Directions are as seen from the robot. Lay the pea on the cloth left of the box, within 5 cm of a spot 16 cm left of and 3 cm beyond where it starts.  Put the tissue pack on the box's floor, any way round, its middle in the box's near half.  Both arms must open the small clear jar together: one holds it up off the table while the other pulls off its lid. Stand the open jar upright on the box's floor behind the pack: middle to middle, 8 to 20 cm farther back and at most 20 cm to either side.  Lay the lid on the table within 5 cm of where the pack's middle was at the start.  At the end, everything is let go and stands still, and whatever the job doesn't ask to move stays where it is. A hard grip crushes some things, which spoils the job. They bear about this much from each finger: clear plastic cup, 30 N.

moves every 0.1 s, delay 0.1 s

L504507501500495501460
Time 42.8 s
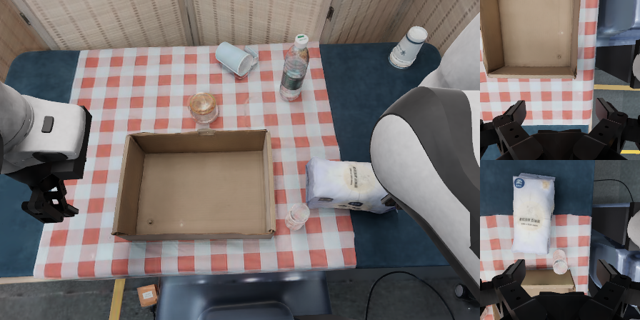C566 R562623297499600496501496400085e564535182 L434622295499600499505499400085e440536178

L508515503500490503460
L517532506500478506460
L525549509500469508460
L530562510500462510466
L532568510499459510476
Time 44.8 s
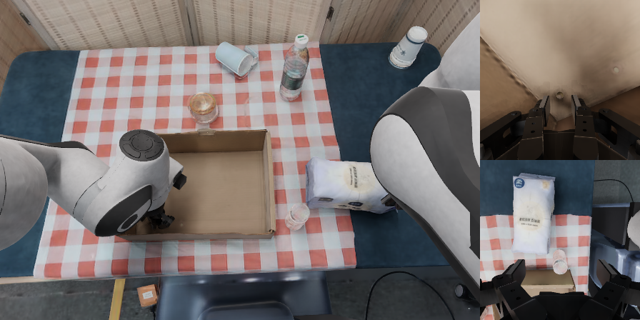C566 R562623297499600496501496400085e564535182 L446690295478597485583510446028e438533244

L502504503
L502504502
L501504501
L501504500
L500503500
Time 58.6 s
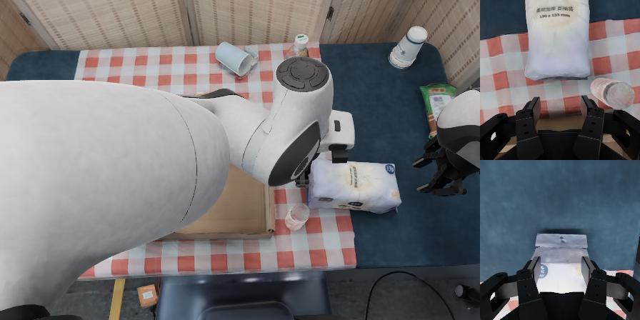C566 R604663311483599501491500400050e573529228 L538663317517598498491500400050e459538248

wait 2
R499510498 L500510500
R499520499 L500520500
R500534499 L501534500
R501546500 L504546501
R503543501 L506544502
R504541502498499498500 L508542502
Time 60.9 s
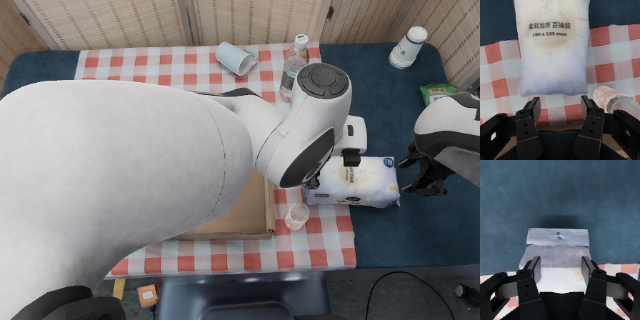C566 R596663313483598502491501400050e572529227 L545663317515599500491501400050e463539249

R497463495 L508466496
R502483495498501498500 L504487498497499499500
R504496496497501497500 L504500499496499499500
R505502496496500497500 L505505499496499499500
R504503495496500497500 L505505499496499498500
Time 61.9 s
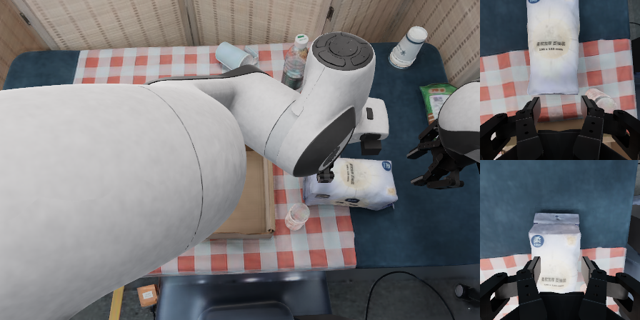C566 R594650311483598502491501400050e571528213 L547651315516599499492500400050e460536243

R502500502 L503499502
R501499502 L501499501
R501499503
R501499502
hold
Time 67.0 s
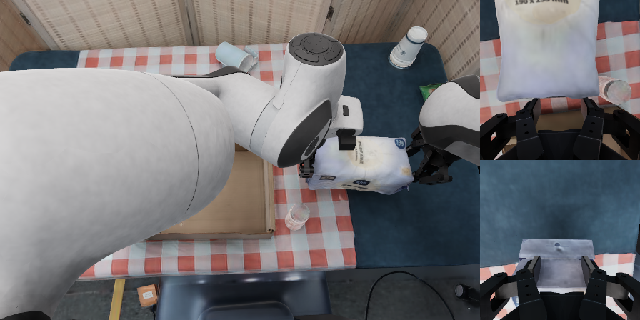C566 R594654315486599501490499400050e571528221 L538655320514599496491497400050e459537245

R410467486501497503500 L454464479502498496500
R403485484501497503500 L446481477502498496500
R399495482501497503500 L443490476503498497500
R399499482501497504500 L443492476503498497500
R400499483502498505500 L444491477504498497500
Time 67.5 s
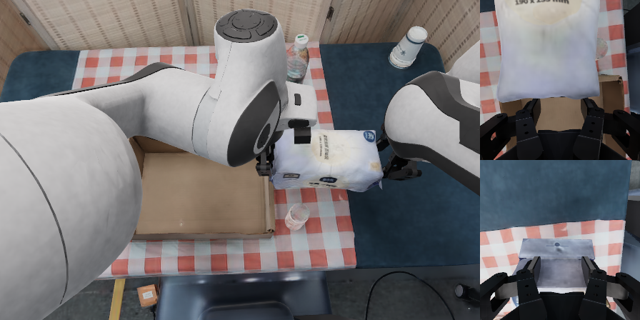C566 R570643313487599500493499400050e567528206 L514646316514599495493496400050e450530229

R401498484502498505500 L445489479504498496500
R401497485503498505500 L445488480505498496500
R402497486503498505500 L446487480505498496500
R402497486503498505500 L446487480504498497500
R403498486503498505500 L447487481504498497500
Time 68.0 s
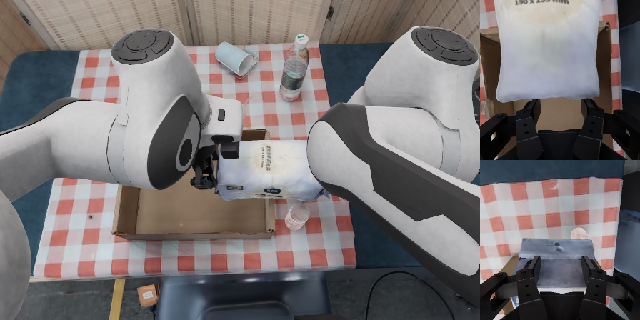C566 R542643308487599498496498400050e566529203 L486646310514599495496496400050e443528214

R404498486503498505500 L448487482504498497500
R404500488503498505500 L448489483504499497500
R403502489502498506500 L448492483504499498500
R411519492501498506500 L456509485504499498500
R420536494501498505500 L465526487504499499500
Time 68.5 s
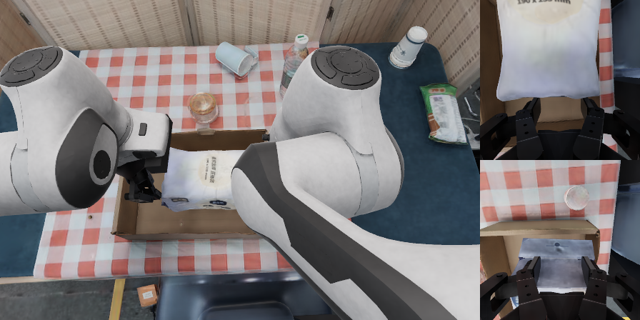C566 R516644303487599500498500400050e563528205 L459646304516599496498496400050e439528203

R439555497500499505500 L485546491504499499500
R455567499500500505500 L500560495504500500500
R467571500500501505500 L512566498
R473569501501501505500 L519567500
R475558502502500504500 L521559501
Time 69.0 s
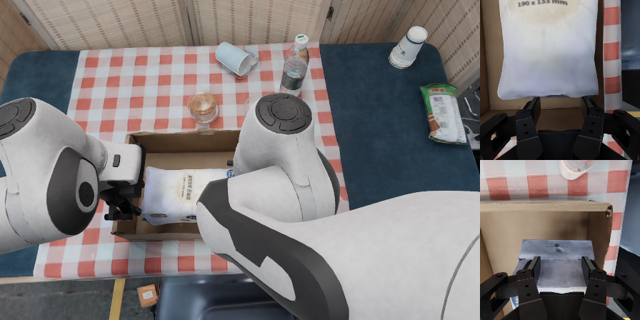C566 R504664300486599499498499400050e556528222 L448663301516599499500499400050e438528210

R476547503502499504500 L520550501
R475531504503499504500 L519536502
R474519505503499504500 L518524503
R474507507504499504500 L518511505
R474499508504499504500 L518503506
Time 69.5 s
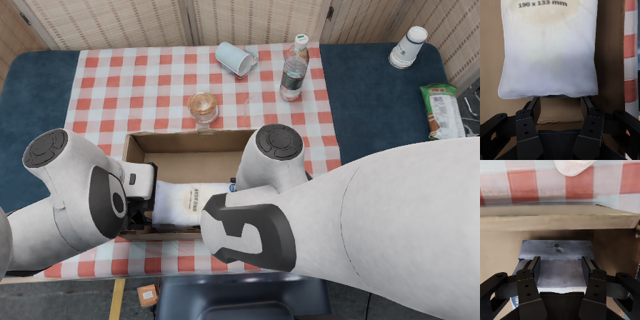C566 R505681299486599497497497400050e550531238 L448680299517599499500499400050e440529228

R474496508504498504500 L519500506
R474496508504498504500 L519500506
R475496508504498504500 L519500506
R475496507504499503500 L519500506
R475496507504499503500 L519500506
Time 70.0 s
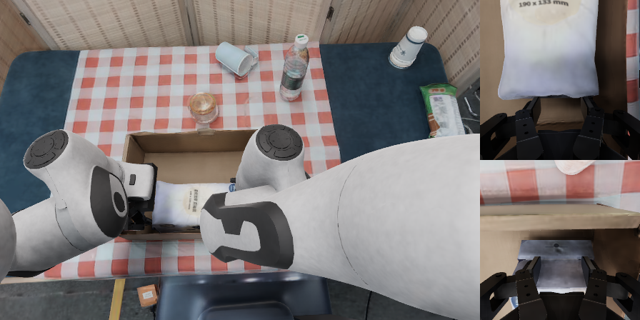C566 R504681299486599497498497400050e550532239 L448680300517599499500499400050e440529229

R475496507504499503500 L519500506
R488497507504499503535 L505500506501501500530
R502497506504499503535 L492500507501501500530
R508494506504499503532 L486498506501501500526
R514492505504499503523 L483497505501501500517
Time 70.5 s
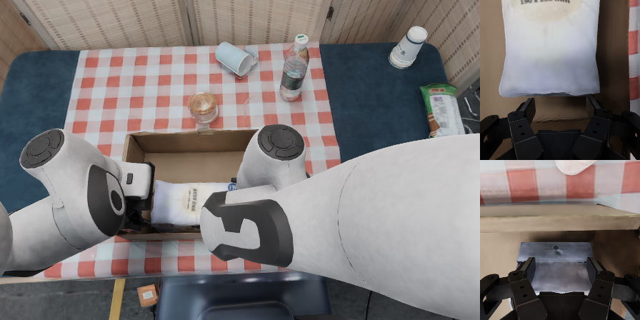C566 R504681299485599497498497400067e550531238 L447680300517599499500499400068e439529229

R515476504504499502514 L486480503500501500508
R515459503504499501505 L488464501
R516438499504500501500 L491442502
R518422497504500501500 L493424502
R536424491504504503500 L502417509501499497500
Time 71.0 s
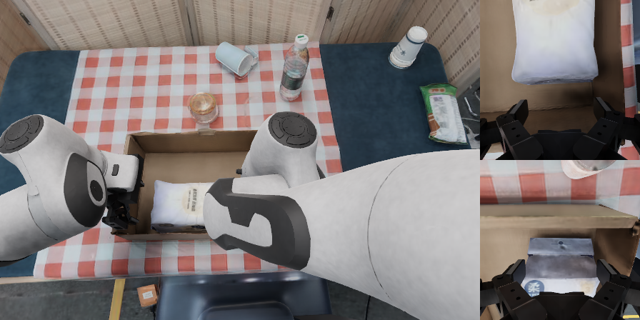C566 R506672302482598497499497400085e554530231 L443672302518598497496498400080e437528223

R552432484505507506500 L511417515501500493500
R570460476505511509500 L524431526500501488500
R579484470505512512500 L533445536498503485500
R569513469504511513500 L543457544497504481500
R555532472504509511500 L548465550496507479500
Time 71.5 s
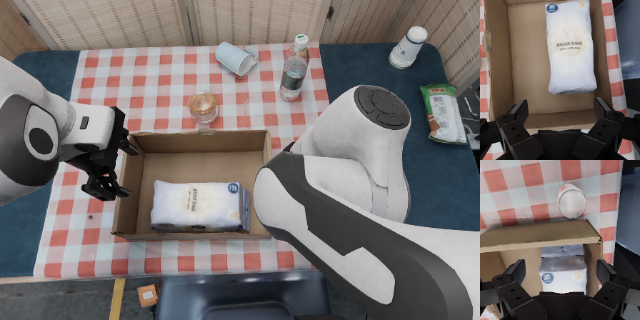C566 R525654300474597502488499401085e565528206 L450644311532595498494500400080e436528208

R532541481504505507500 L547471554495507479500
R515543489504502504500 L545475557495508480500
R504536495503500501500 L538480552495507483500
R501529499 L533483547496506485500
R502519501 L523490536496505490500
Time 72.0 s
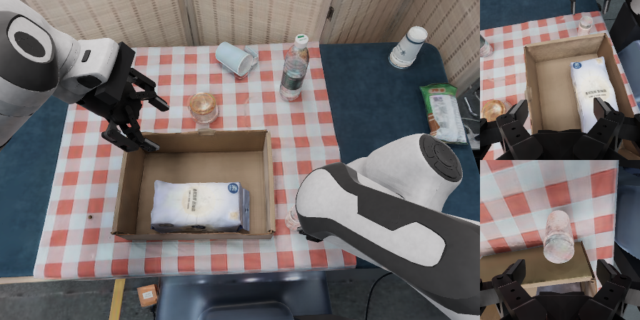C566 R535666294466594505482499402085e569528208 L467630328557582492486501401080e436528223

R502511502 L515494526497503493500
R502505504 L507498516498502497500
R502502504 L502500509
R502501504 L500501504
R502501503 L499502502
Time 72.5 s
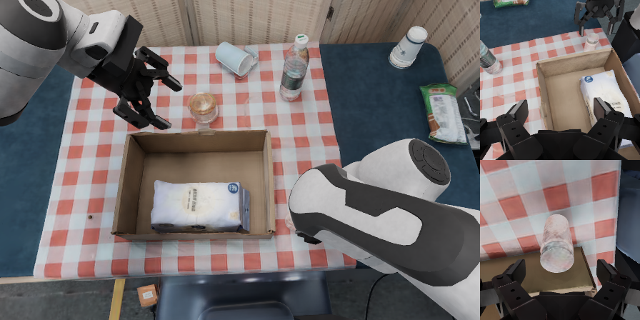C566 R535669294467594504482498402085e568528213 L472627336563577489482501402080e438530234

R502502502 L499502501
R502502500 L499502501
R501502499 L500502501
R501501498
R500501498
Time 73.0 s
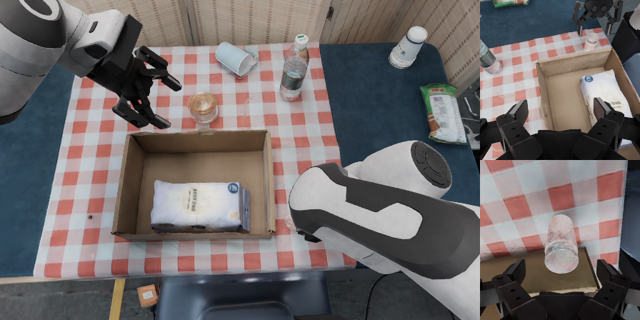C566 R536670295467594506482500402085e568528214 L472627337563577488482500402080e438530234

hold
hold
hold
hold
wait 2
R502501500500500501460
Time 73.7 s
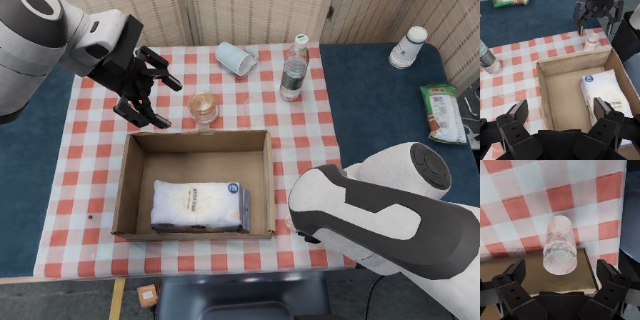C566 R536670294467594506482500402085e568528214 L472627337563577488482500402080e438530235

R503504499500501501460
R503503499500500500461
R502503499499500500471
R501502500499500500480
R500502500499500500490
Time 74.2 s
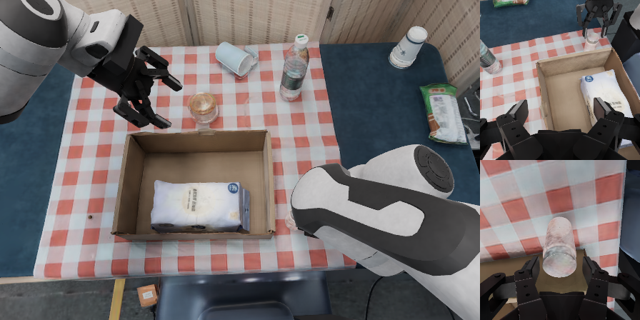C566 R537671294466594507482500402048e568528214 L472627337563577488482500402080e438530235

hold
R500501500
hold
R500500500
R500493501
R500485501
R500466503
R500447504e498510431
R501429506e495516414
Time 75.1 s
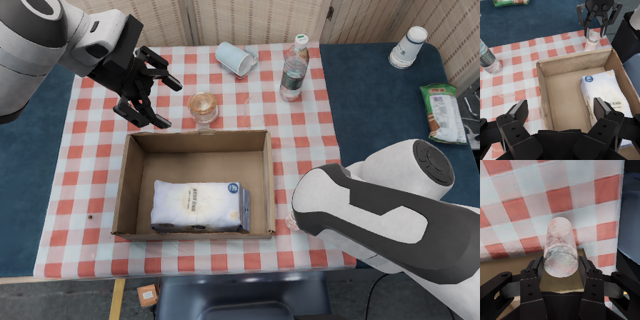C566 R536668294467594504483499401043e568528211 L472627337563577488482500402080e438530235

R503419505
R499419508502502499500
R495424510502502498500
R480447521501502497500
R468469530500502496500
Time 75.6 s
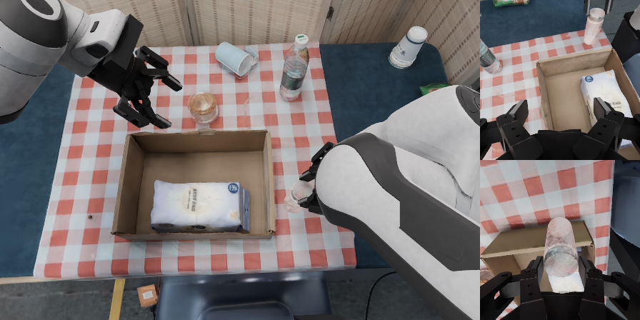C566 R533642299463593506484500401043e568532191 L472627337563577488482500402080e438530235

R459489538498502496500
R451501544497502497500
R447506550497502498500
R445507554497502499500
R445506556497502500500 L505506498
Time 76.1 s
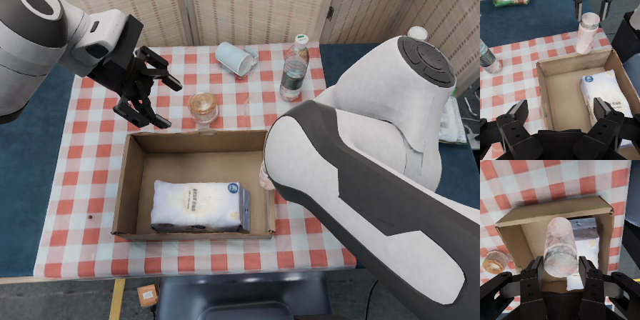C566 R517637311466594508484502401043e565529202 L472627337563577488482500402080e438530235

R444504557498503500500 L510512497
R448503554498503500500 L521527495
R451502550 L531542493
R464501540 L539553493
R475499532 L543558494
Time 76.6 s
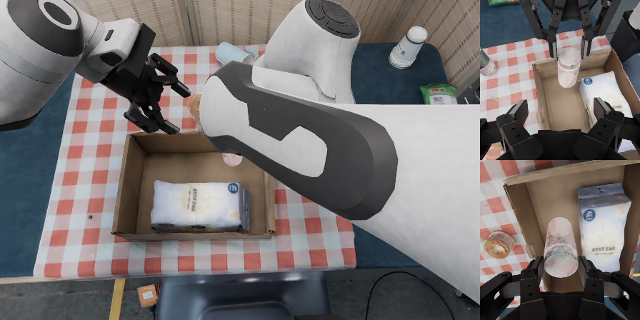C566 R497639327465594506484500401043e558528224 L477632335562577487481498402080e440530236

R487498521 L538554495
R495496514 L531547497502499498500
R499494508 L521535500503499498500
R500493506 L513526502504499498500
R501493505501502498500 L507517504504499498500
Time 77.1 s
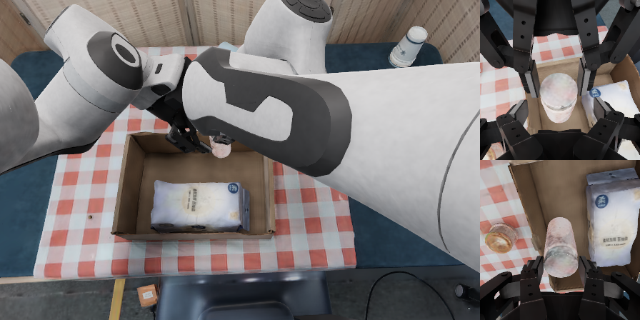C566 R492640332465593504484499401043e555529232 L490648332562577485481496402080e444533242

R501493505 L503512504504499498500
R501494504 L502509503504499499500
R501496502 L501509503504499499500
R502498500 L501509503504499499500
R503499500 L502508502504499499500
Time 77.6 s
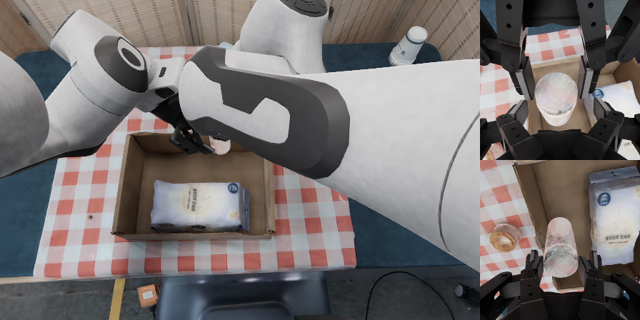C566 R491639333466594506482500402043e555529232 L491649333562577486482497402080e445533243

R503499499 L502508501
R502499499 L501506500
R501499498 L501503501
R500499498
R500499498
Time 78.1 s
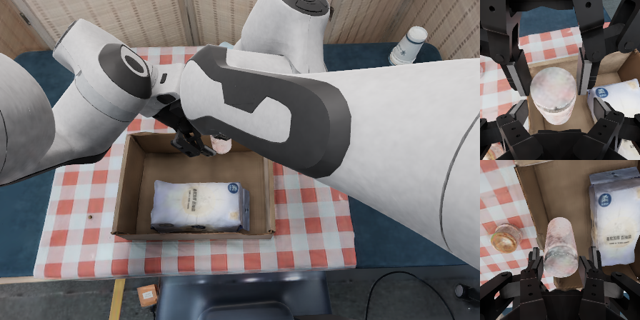C566 R492639334466594506482500402043e555529232 L491651333563577489483500402080e445533243

R501499498
R501499498
R501499498
R501500498
R501500498
R501501498
R501501498
R501501498
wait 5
L503502499499500499463
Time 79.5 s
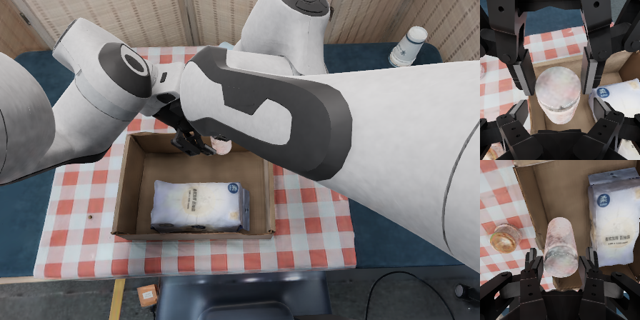C566 R492639333467594506482500402043e555529232 L491651333563577489483500402080e445533243

L505504499499501499463
L505504499499501499468
L504504499499501500477
L503503500499501500487
L502502500
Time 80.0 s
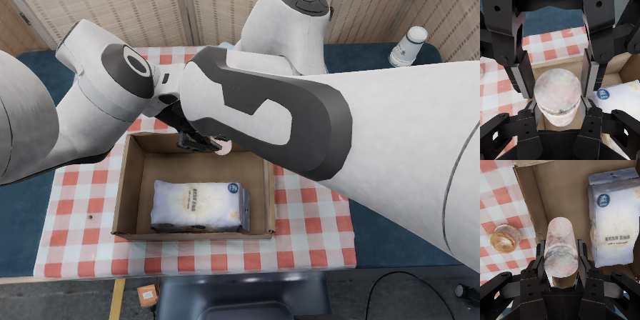C566 R492639333467594506482500402043e555529232 L492652333563577489482500402046e445533244

L501501500
hold
R499498501
R499496501
R499491501
R499487501
R499481500
R498477500 L500502499
R498474500 L499502499
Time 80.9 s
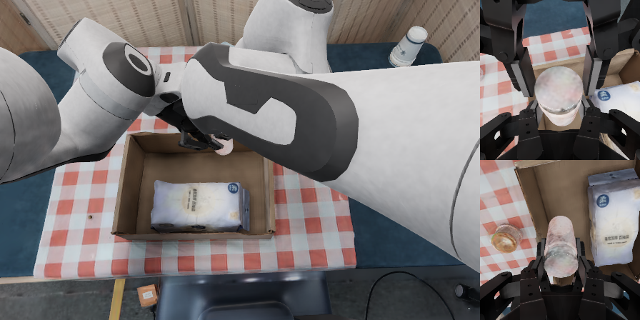C566 R493637333466594506482500402043e556529230 L493652333563577488482500402044e445534244

R499475501
R500482502 L500497500
R500487502 L500496500
R500494502 L499496500
R500497502 L499497499
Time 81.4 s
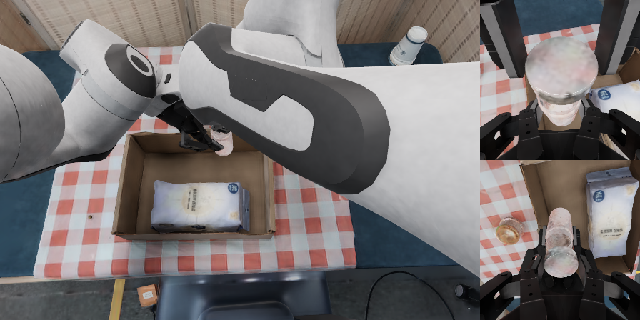C566 R492629332466594507483501401043e557528226 L493653334563577488482499402044e446534245

R499499503 L499498498
R499499503 L499498498
R499499503 L499498498
R499499503 L499498498
R499499503 L499498498
R499500503 L499498498
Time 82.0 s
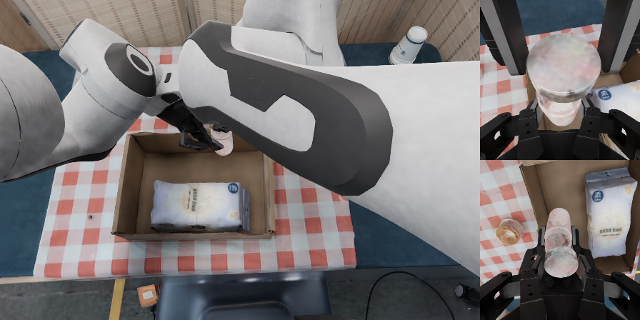C566 R492628332466594506482500402043e557528226 L493652334563577488482499402044e446534245

R499501503 L499499498
R499502502 L499499498
R499503502 L499500497
R499503501 L499501497
R499502501 L498501498
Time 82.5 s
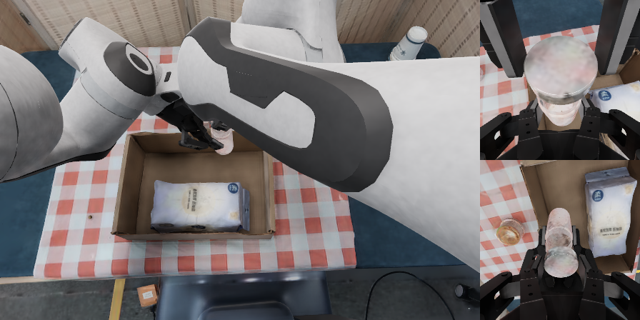C566 R492628333467594506482500402043e557528227 L493652334563576488482500402044e446534245

L498501498
L499501499
L499500499
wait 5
R511500497
R522500495
R546505488
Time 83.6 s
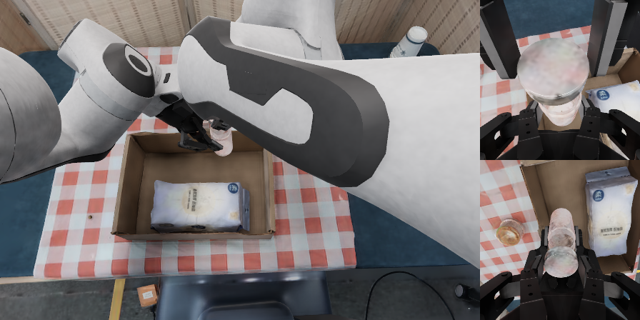C566 R493629334466594506481499402043e557528227 L493652333563577488482499402044e445534244

R567509480501497500500
R580517472501496500500 L496501500500504500500
R583522466501495501500 L493501499500509500500
R580526463501494502500 L485502497500519499500
R576528462501494503500 L480501498501528498500
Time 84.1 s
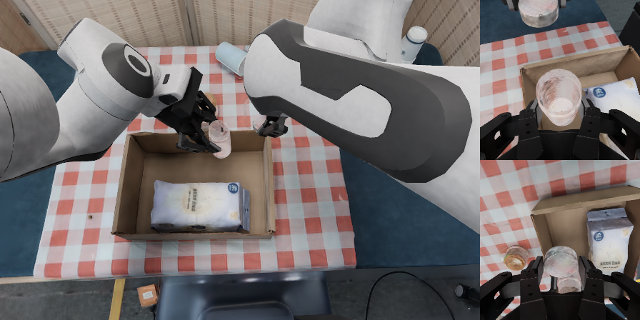C566 R518635331469595505484500401043e561528222 L491652331562577484477498403044e445534245

R574528463501493503500 L475503502501534498500
R573528465501493503500 L473507505501537498500
R572529466501494503500 L474510507501539498500
R571530467501494503500 L475512507500540498500
R567538469502493502500 L476512507500540498500
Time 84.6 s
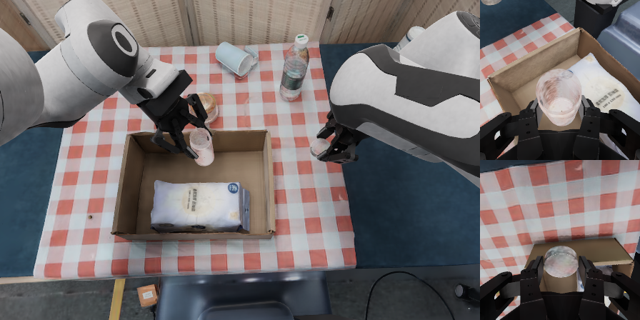C566 R549647322467595502491499400043e565527220 L481651326550577461440498420044e444536250

R564545472502493501500 L476512507499540497500
R551561478501494501500 L476511507499540497500
R539575484501495500500 L476511507499540497500
R521582492501497500500 L476511507499540497500
R510585496 L476510506499540497500
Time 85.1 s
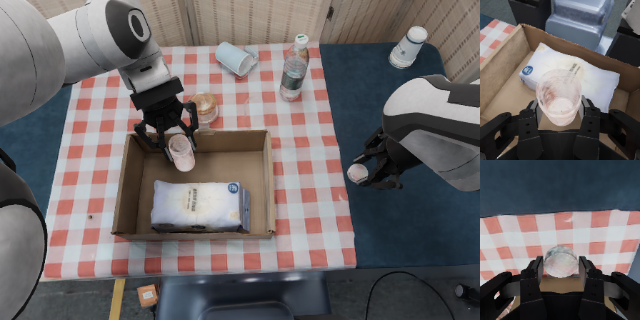C566 R571664314465594501497500400043e568529228 L470653324525578442409497458044e446541259

R503576499 L478523505498537497500
R500566502 L480536505498534497500
R499547506 L489556505497524497500
R500533508 L497572506498515497500
R500519508 L502575509499508497500
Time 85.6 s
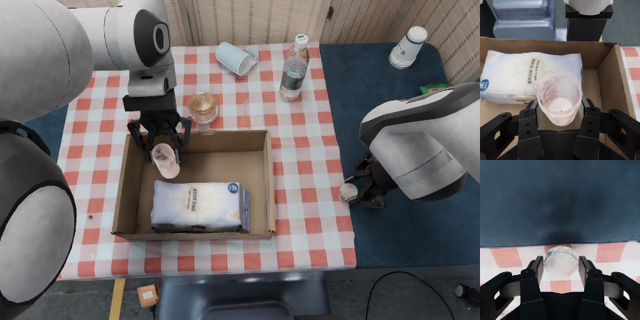C566 R573688312465594499498499400043e567535251 L461661322501577436400497495044e448545264

R500510506 L503571509499505497500
R500505505 L503554508500504497500
R500503503 L503539510501503497500
R500502502 L504523511501503497500
R500503502 L504514511501503497500
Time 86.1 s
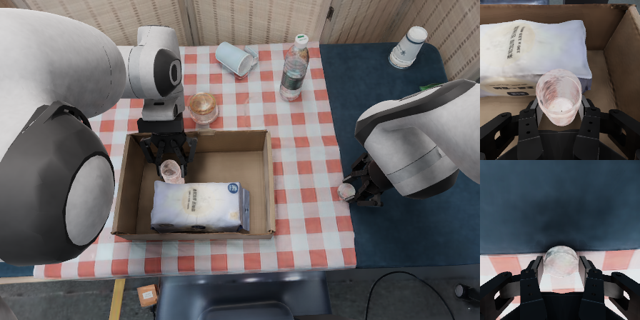C566 R573691313465594499498499400043e567537255 L461680321499576434400497499044e450553273

R500503500 L505510511501503497500
R500503499 L504510510501503497500
R500502498 L504510509501503497500
R500502498 L503510508501502497500
R500502498 L503510508501502498500
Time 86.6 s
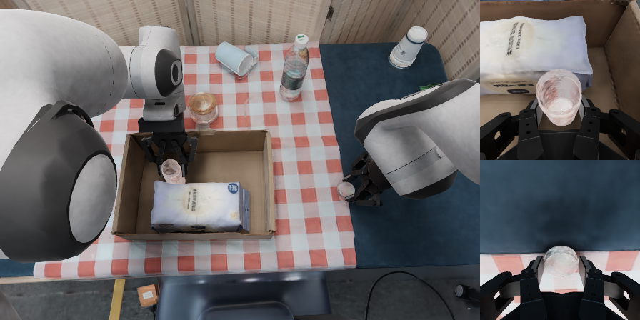C566 R573691314465594501498501400043e567537255 L461680322499576435400498500044e450554273

R500502498 L503509506
R500502498 L503506504
R500501498 L502502502
R500501498 L502500500
R500501498
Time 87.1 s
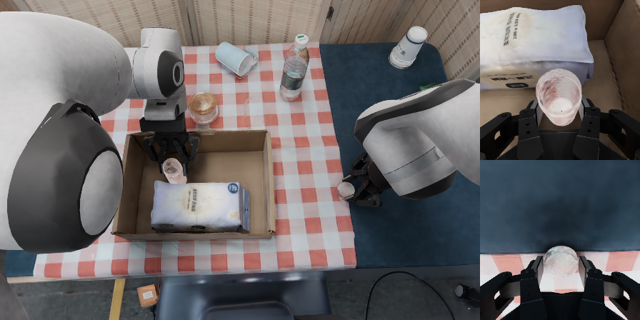C566 R572692314466594501498501400043e567537255 L461683324499576435400500502044e450556275

R500501498
R500501498499500500523 L502500500500499500522
R500501498499500500523 L502499500500499500522
R500495498499500500520 L502494502500499500519
R500488499500500500511 L502488503500499500510
R500469500 L502471509
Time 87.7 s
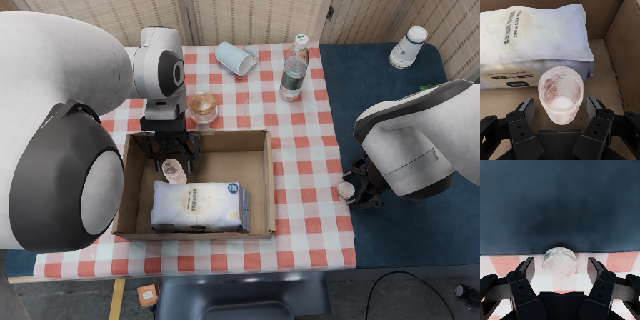C566 R572692314466594501498500400065e567537255 L461683325499577436400500502066e450556275

R500450500 L501455513
R500430499 L501436516
R497416496 L499424518
R495424492 L497431515
R494437488 L495444510
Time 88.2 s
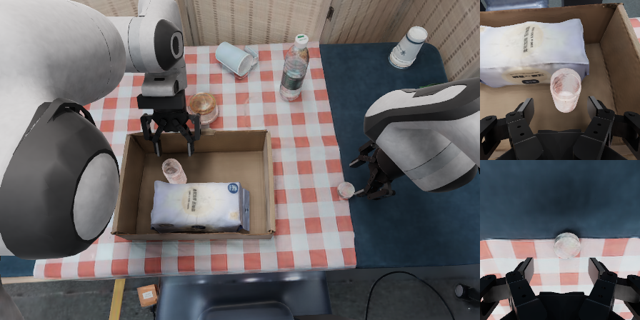C566 R574677317467595501500501400066e568532244 L463668332499577437400501503066e450555273

R494460485 L493465502498498502500
R496478484497501501500 L493481496497498502500
R498489485496501501500 L493490493497498502500
R500494487496501501500 L493492492497498502500
R501494489497501501500 L493492492497498502500
